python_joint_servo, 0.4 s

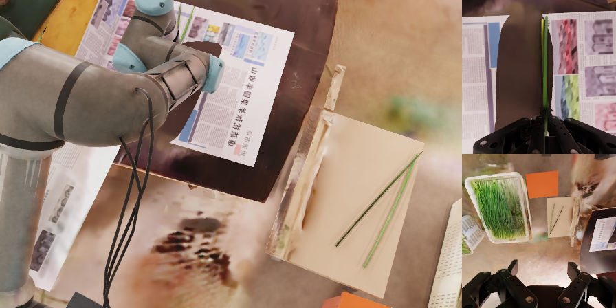R joints 46 -126 111 -95 -69 -42, 380 -329 598, 47 4 -88, -2 100 3, 88. L joints 96 -36 90 -143 -90 -1, 656 482 29, 0 0 -100, -13 99 0, 6. Camera 163 53 1363, 25 13 -96, 46 -89 0
right.servo_j([0.795, -2.196, 1.944, -1.660, -1.209, -0.729])
right.gripper.move(0.088)
left.servo_j([1.680, -0.632, 1.564, -2.500, -1.579, -0.014])
left.gripper.move(0.006)

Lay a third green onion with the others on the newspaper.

left.servo_j([1.680, -0.679, 1.571, -2.461, -1.579, -0.014])
left.gripper.move(0.022)
